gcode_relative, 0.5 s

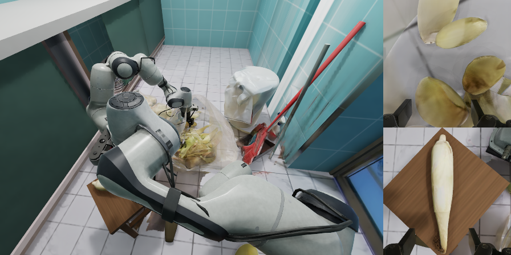R -181 -64 449, -12 23 -97, 89 45 0, 70. L 452 100 40, -1 0 -100, -3 -100 0, 76. Camera -287 -389 983, 58 34 -74, 51 -86 0

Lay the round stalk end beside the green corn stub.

T1 G91 G1 X0.0 Y0.0 Z0.0 A0.0 B0.0 C0.0 S69.5
T2 G91 G1 X-0.2 Y-0.7 Z-0.3
